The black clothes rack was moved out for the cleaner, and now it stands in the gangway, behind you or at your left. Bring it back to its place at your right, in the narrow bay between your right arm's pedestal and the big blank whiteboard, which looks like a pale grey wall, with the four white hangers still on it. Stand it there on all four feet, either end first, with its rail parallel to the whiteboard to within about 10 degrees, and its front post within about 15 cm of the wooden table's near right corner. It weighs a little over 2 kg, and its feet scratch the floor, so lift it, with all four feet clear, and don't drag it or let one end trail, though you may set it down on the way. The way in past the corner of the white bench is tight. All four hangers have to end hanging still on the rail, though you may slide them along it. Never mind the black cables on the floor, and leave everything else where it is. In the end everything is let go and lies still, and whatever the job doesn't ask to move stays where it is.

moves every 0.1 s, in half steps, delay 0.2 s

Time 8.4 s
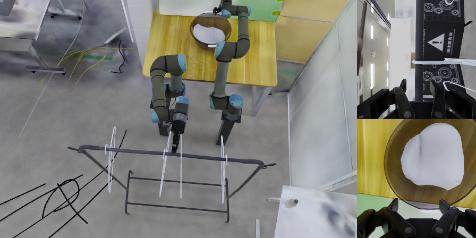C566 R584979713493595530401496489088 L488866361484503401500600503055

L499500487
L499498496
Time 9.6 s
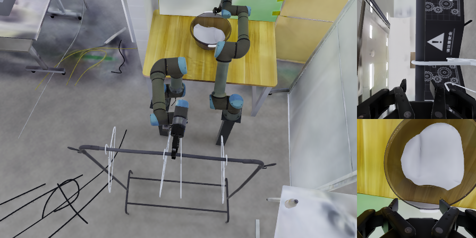C566 R584979713493595530401496489088 L487866357484503401500600503054

L499494496499500499478
L499492501497500500480
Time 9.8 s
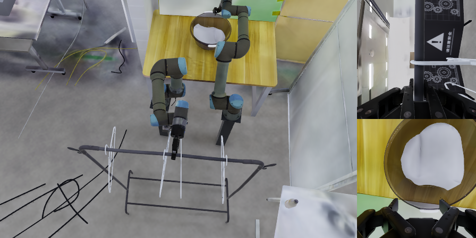C566 R584979713493595530401496489088 L487867356484504401500600504021

L500492503497500500480
L499492504499500501480
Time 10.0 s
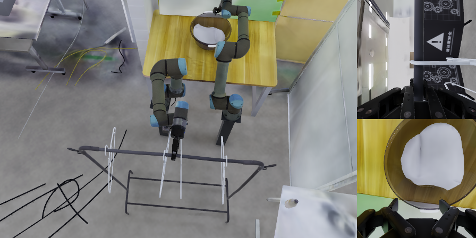C566 R584979713493595530401496489088 L487867355484504401500600504020

L499486504
L499482504
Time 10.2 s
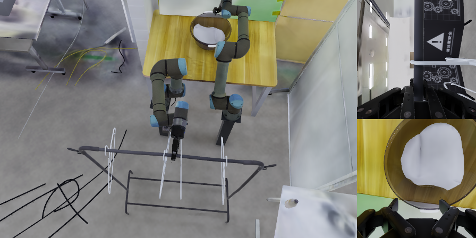C566 R584979713493595530401496489088 L487867355484503401500600503020

L500468503
L500460503
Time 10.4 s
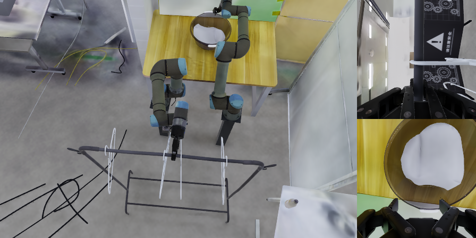C566 R584979713493595530401496489088 L487866355484504401500600504020

L500454503
L499454504
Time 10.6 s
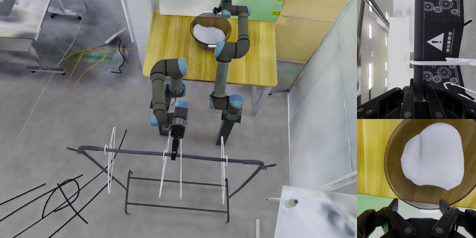C566 R584979713493595530401496489088 L487864355484504401500600504020

L500464503
L500470503
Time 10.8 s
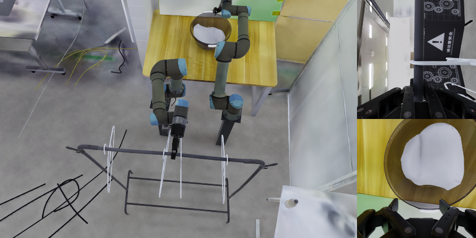C566 R584979713493595530401496489088 L487861355484504401500600504020

L499484501
L500488503
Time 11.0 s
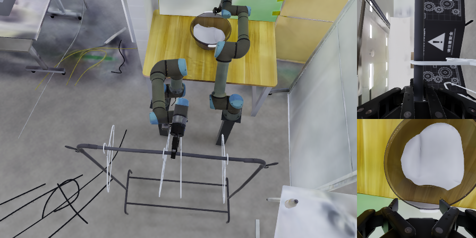C566 R584979713493595530401496489088 L487858355484504401500600504020

L500494503
L500494503
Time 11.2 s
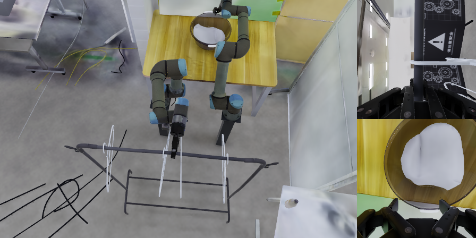C566 R584979713493595530401496489088 L487857355484504401500600504020

L500494503
L500494503
L500494503
L500494503
L500496503
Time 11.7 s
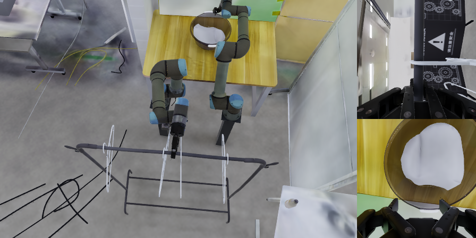C566 R584979713493595530401496489088 L487857355484503401500600504020

L500496503
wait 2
L507498504
L516498507
L523498509
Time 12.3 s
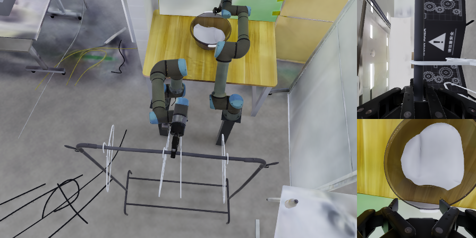C566 R584979713493595530401496489088 L487856356484503401500600503020

L523496509
L523494509499498501490
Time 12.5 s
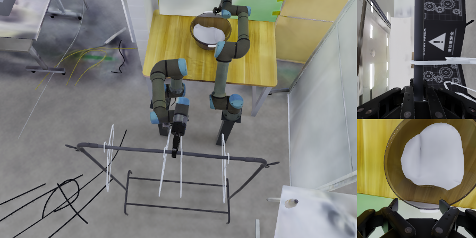C566 R584979713493595530401496489088 L489856356484503401500600503020

L524494507
L528490509500496503490
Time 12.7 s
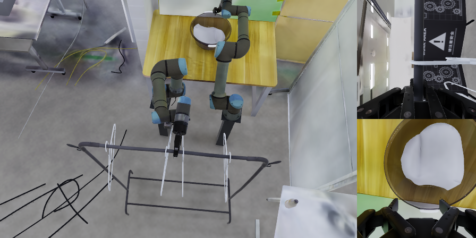C566 R584979713493595530401496489088 L491855357484503401500600503020

L530488510500496500490
L534490509503494500490
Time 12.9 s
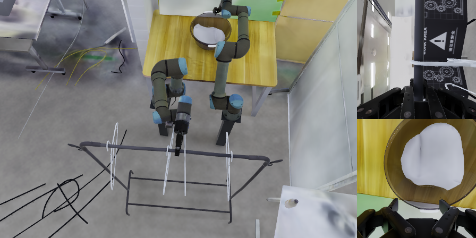C566 R584979713493595530401496489088 L493855358485502401499600502020

L538488513501492499490
L545486514500492500490
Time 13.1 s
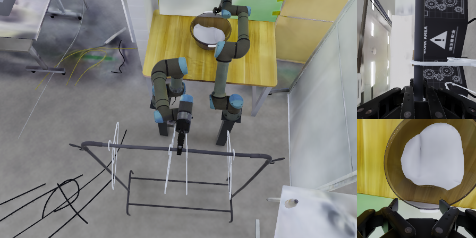C566 R584979713493595530401496489088 L496853359487502401499600502020

L549486519500490500490
L556488520500490500490
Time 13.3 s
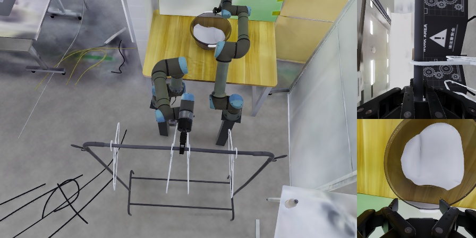C566 R584979713493595530401496489088 L498853360488503401499600503020

L561494519503490500490
L568494520500490500490
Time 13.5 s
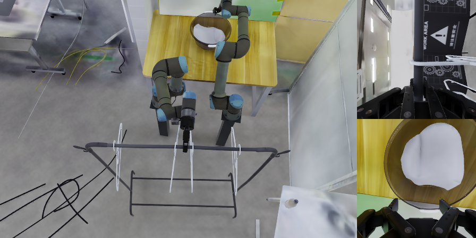C566 R584979713493595530401496489088 L503851362491502400499600502020

L569494522500488500490
L576502520501486499490
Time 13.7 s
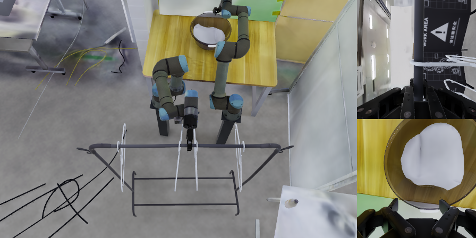C566 R584979713493595530401496489088 L508850363494502400499600503020

L582500523501486499490
L586500525501486499490
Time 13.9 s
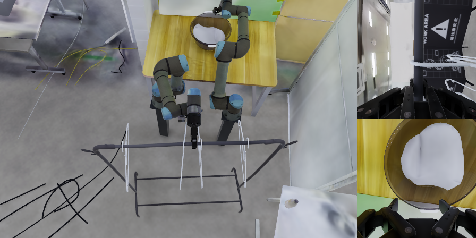C566 R584979713493595530401496489088 L516849366499502400499600502020

L589504522501486501490
L593504523501484501490
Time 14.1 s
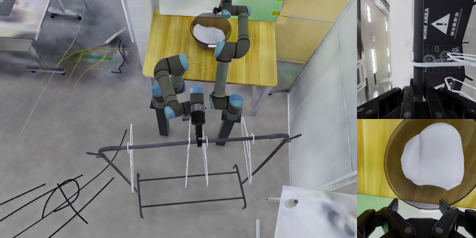C566 R584979713493595530401496489088 L522849368502502400499600502020

L599504523501484501490
L603504525503484500490
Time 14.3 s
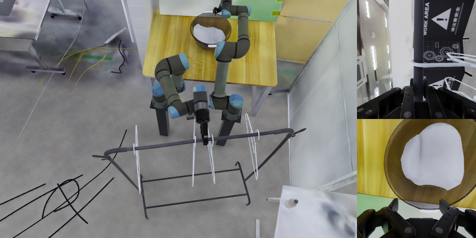C566 R584979713493595530401496489088 L531848371508502400499600502020

L604504523501484499490
L607506523501482499490
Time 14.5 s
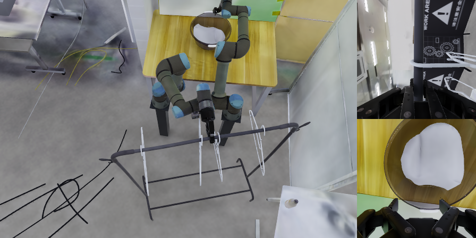C566 R584979713493595530401496489088 L540848374513503401499600502020

L609506525500482500490
L612506528500480500490
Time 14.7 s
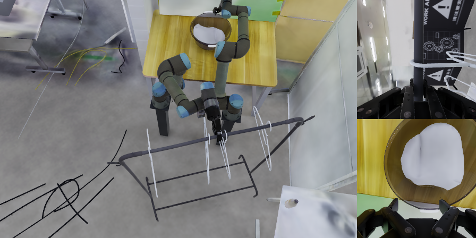C566 R584979713493595530401496489088 L550848376518503402499600503020

L610508529500482500490
L609508530500480500490
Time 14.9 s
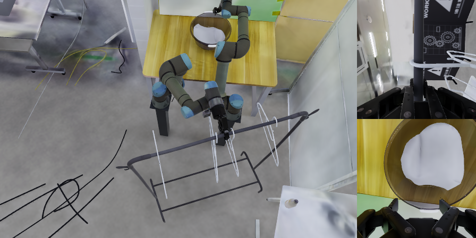C566 R584979713493595530401496489088 L560848379524503403499600502020

L610506532501480499490
L606506533501480499490
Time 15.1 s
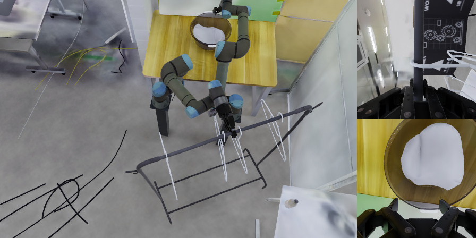C566 R584979713493595530401496489088 L570849382530502405499600502020

L607508535501480499490
L603508536500480500490
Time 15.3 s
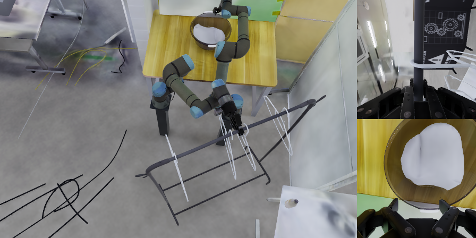C566 R584979713493595530401496489088 L579849385536502407499600502020

L603506536500480500490
L599504537500480500490
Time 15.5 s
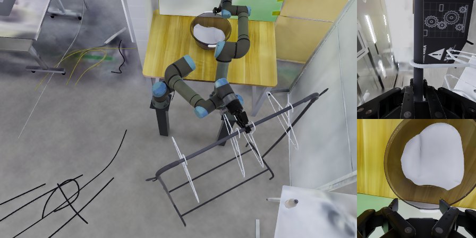C566 R584979713493595530401496489088 L589849388542502409500600502020

L597504539500478500490
L592502542501478501490
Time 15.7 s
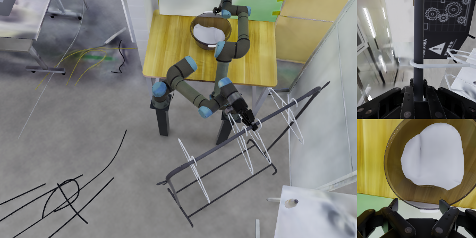C566 R584979713493595530401496489088 L598849392547502412500600502020

L590502543501478501490
L583502544501480501490
